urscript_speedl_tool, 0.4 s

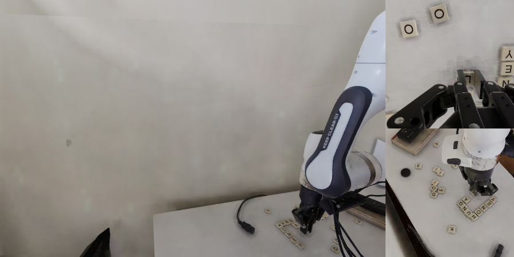R 387 521 507, 0 100 -3, -94 -1 -34, 18. Camera 545, 0 30 95, 100 0 0

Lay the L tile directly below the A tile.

speedl(in_tool([-0.012, 0.000, 0.008, 0.00, -0.01, 0.00]), a=5)
rq_move(254)
